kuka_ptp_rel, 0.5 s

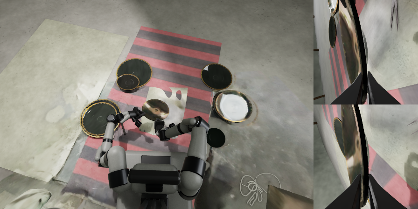R joints -76 8 -122 -93 -122 -29 -56, 418 -4 174, 83 19 -53, -54 2 -84, 10. L joints -2 28 -2 -89 -57 -62 -33, 470 102 169, 32 -79 -52, -38 40 -83, 6. Camera -25 -8 1389, 43 1 -90, 3 -100 0

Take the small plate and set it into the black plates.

R: PTP_REL {A1 -0.29, A2 0.01, A3 -0.04, A4 0.01, A5 -0.06, A6 0.00, A7 0.01}
R: GRIP(30.2)
L: PTP_REL {A1 0.00, A2 0.04, A3 -0.09, A4 0.45, A5 -0.04, A6 -0.01, A7 -0.34}
L: GRIP(0.0)
